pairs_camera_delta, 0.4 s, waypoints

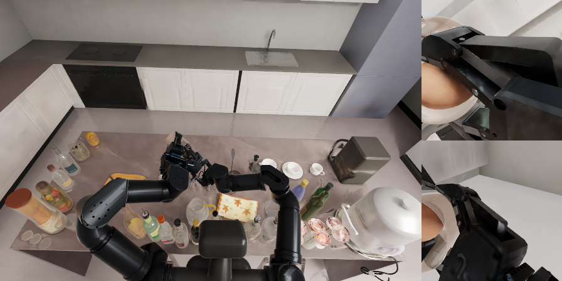R -147 21 979, -64 -76 -13, 49 -27 -82, 55. L -174 -10 972, -12 -63 77, -55 69 48, 66. Camera 1241, 3 -67 -74

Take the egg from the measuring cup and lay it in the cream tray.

R: position x=-2 y=+1 z=+0 rotation rx=+0.0 ry=-0.2 rz=+0.0 grip=-1 | L: position x=-1 y=+1 z=+1 rotation rx=+0.1 ry=-0.4 rz=+0.2 grip=-41
